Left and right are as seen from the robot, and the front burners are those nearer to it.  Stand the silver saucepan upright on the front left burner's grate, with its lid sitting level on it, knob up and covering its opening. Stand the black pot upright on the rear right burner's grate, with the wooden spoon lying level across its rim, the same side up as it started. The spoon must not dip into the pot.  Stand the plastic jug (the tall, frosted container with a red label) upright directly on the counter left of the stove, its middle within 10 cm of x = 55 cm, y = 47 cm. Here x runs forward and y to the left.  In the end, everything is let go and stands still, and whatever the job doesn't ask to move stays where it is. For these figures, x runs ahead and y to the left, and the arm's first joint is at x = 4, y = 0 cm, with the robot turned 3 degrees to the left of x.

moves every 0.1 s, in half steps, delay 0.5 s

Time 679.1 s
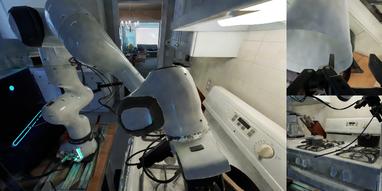C527 R538590273529585457575507565049e429495363

R516502482497500498464
R512500484497500498474
R512500484497500498483
R511500486497500498492
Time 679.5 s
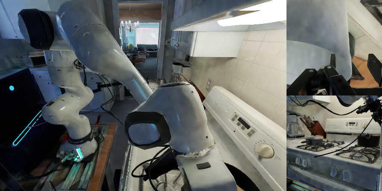C527 R541596271529586457575507565041e435496362

R511500486498500499494
R509488489498500499494
R507476492498500499494
R502454501
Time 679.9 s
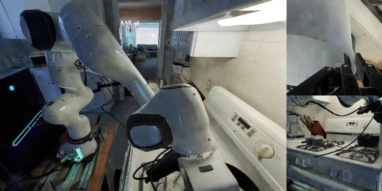C527 R542596270529585457575507565008e436497361

R495436509
R488430516
R479430523
R478446524
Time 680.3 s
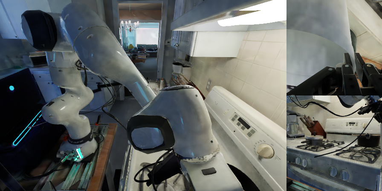C527 R543596269529585456575508565006e437497361

R480464525504498505494
R481478524504498505494
R482488522504498505494
R485490521
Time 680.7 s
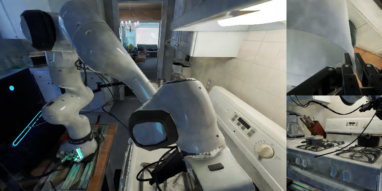C527 R545590267531583454576507565006e436497361

R485490521
R486488519
R488490516
R491494511
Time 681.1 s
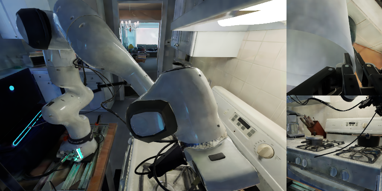C527 R544586267531583455576507565006e433496362

R493502508
R497506505
R499506502
R503504499
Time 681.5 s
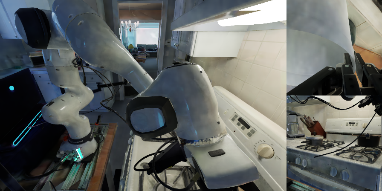C527 R543585269530584455575508565006e432495362

R504500498
R505498496
R505498496
R505498496
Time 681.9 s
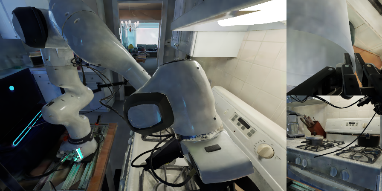C527 R542584270530585456575508566006e430495363

R505498496
R505498496
R505498496
R499472502498496499494
R494448506498492499494
R484402518498486499494
R472366530500480500494
R466352564501474503494
R462350594501468503494
R469386636502464504494
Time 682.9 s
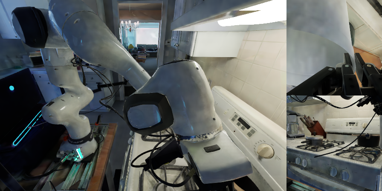C527 R542584270530585457575507566007e429494363

R478426664502462504494
R482470683502462504494
R485500690502462504494
R488514689502464504494
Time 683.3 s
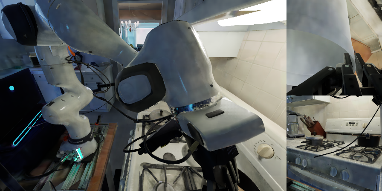C527 R540566274536584459568508573007e420492366

R490516686502466504494
R493516681500468504494
R497516678500470504494
R501516676501472503494
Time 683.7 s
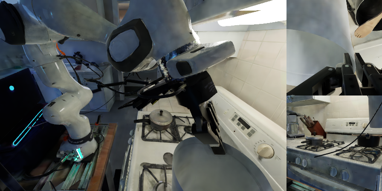C527 R540552297543584466552507585007e404491371

R505518674501474503494
R509520671501476503494
R514520670501480503494
R518522667502482501494
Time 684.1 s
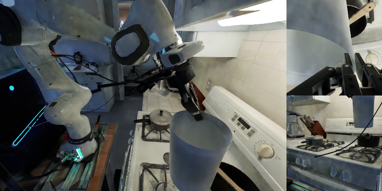C527 R543553326548584475535507593007e396492374

R523522666502482501494
R531526666502482501494
R538528665500482500494
R544528667501478498494
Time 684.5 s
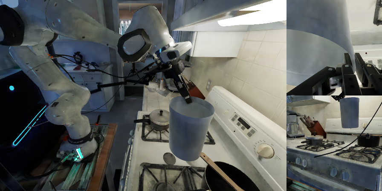C527 R545555354551584483519508598007e392493375

R547526669503476499494
R544524671503470499494
R542522673502466501494
R534522675502458501494
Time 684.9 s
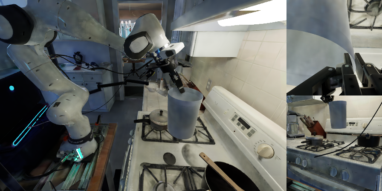C527 R547558380552585489507508599007e394493376

R529522676502450501494
R519524673502440501494
R511524671500434500494
R505526662500430500494
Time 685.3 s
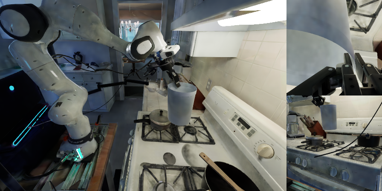C527 R550561407553585498491508599007e400492377

R502526655500428500494
R498530651499428497494
R498534651499428497494
R490554651499430497494
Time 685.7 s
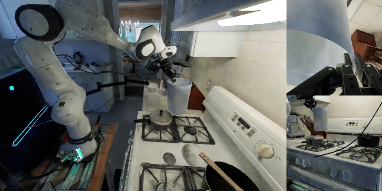C527 R550564434551585513465507593007e408491379

R486572651501430498494
R488596624501442498494
R495614600499454497494
R506616571499472497494
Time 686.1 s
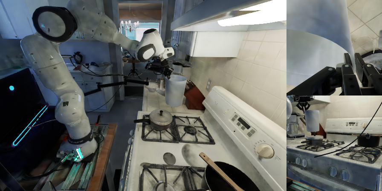C527 R546568458543585531433507574007e416492381

R513612548499484497494
R517588529501494498494
R520564517
R517542510
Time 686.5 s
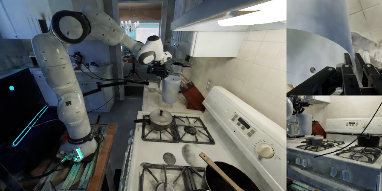C527 R540578477530585544412507547007e425493386

R514530508
R512520507
R510512506
R510510506
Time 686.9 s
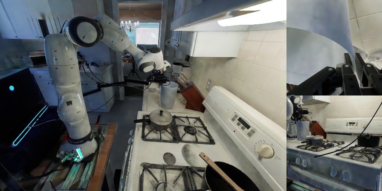C527 R539594484525585546408507538006e433496392

R511510505
R511510505
R511510505
R510510503
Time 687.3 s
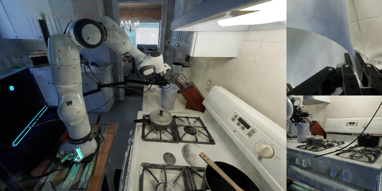C527 R539598484525585546408507538006e435497393

R508510502
R506510501
R504508500
R503508499
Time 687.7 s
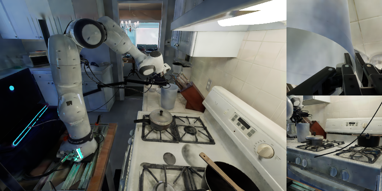C527 R540598485526585546408507538006e435497394

R501508498
R499508497
R498508496
R498508496
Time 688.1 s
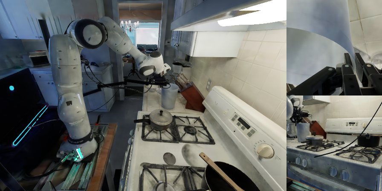C527 R541598485527584547408508539006e436497394

R498508496
R498508496
R498508496
R498508496
R498502499499500502540
R502498501499500502540
R502496501499500502540
R501486503500500500531
R494458494499500497522
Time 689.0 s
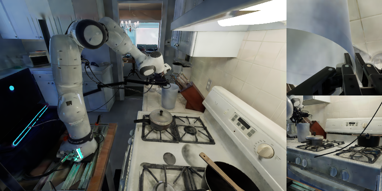C527 R541598485527584547408508539006e436498394

R485434482499500497513
R471404455499500497505
R455378428
R430386395
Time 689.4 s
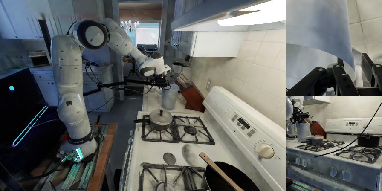C527 R541600485526585546408507539031e437498395

R411406369
R406436370
R409460384
R424474421
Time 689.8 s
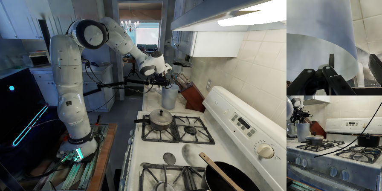C527 R542596484527584547408508539049e435497393

R441480450
R456482473
R464484483
R469482486
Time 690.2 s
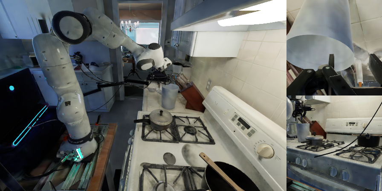C527 R537585470528584546409509540049e423493385

R471482487
R474480489
R482480491
R488486497
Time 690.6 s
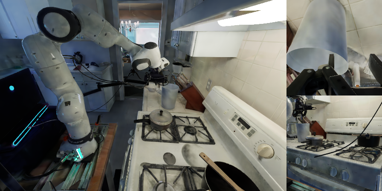C527 R533584464528585545409509540049e416492381

R493494500
hold
R503506502
R508504502
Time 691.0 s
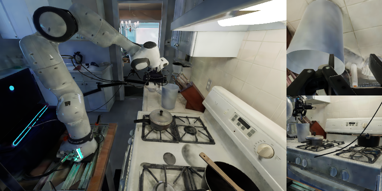C527 R530583462527585545408508539049e414491380

R508504502
R507502504
R507502504
R507502504
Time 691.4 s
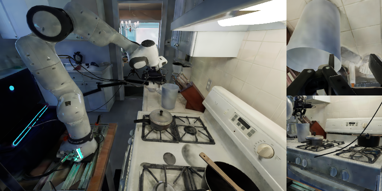C527 R528581462527585546408508539049e412491378

R507502504
R507502504
R509500505
R509498505
R507496504
R505498503
hold
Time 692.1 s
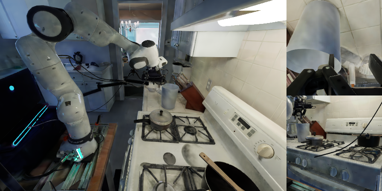C527 R528582462526585546408508539049e412491378

hold
hold
hold
R510504518500494500500
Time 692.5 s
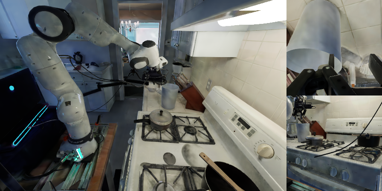C527 R529582462526585546408508539049e413491379

R519510537500490500500
R536520564500482500500
R549530586500478500500
R551546589501480503500
R550556587501482503500
R542564574501488503500
R534566563502492501500
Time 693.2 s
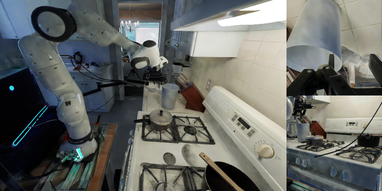C527 R530582465526585547407508537049e415491380

R527556549
R520546540
R513528524501498498460
R510512515501498498460
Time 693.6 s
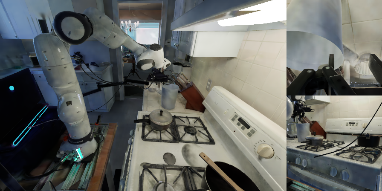C527 R535588476521585549404508528049e426494387

R505500508501498498460
R501494505501500498464
R501494503501500498473
R499496502501500498482
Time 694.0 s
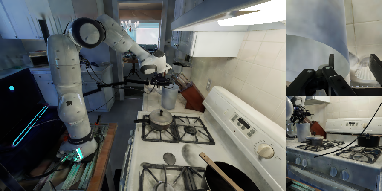C527 R539598483519585549404507526047e435497393

R498496503500500500492
R497496501500500500495
R485490498500500500495
R473484491500500500495
